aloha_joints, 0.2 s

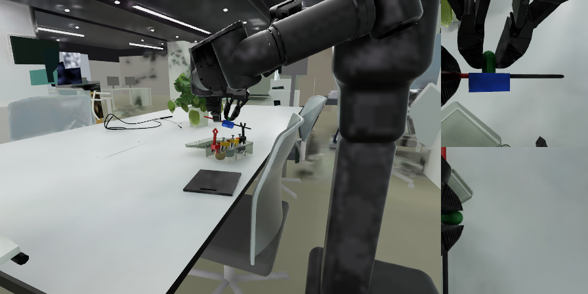R joints -120 -33 133 -127 155 -55 -33, 474 -174 125, 39 -10 -91, -80 -52 -29, 16. L joints -71 21 -80 -76 -23 -21 -40, 511 -132 122, 18 -69 -70, -18 68 -71, 6. Camera 89 833 297, 38 -89 -28, -92 -39 -1
[-1.248, 0.366, -1.402, -1.325, -0.410, -0.365, -0.701, 0.06, -2.103, -0.580, 2.314, -2.213, 2.699, -0.951, -0.580, 0.17]

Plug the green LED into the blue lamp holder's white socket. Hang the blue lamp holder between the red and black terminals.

[-1.248, 0.366, -1.401, -1.326, -0.408, -0.365, -0.701, 0.00, -2.103, -0.580, 2.314, -2.213, 2.700, -0.950, -0.581, 0.31]
